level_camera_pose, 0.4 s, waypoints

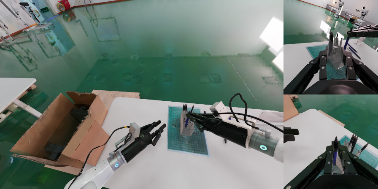R 182 519 283, -55 48 68, 80 8 59, 9. L 36 534 250, 78 12 62, 62 -32 -72, 31. Camera 707, -9 75 65, 99 12 0
R546630321445548568580508559009 L509634312578512562562468428031

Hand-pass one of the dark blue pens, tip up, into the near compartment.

R544642319444549567580509559000 L509634312578512562562468428032
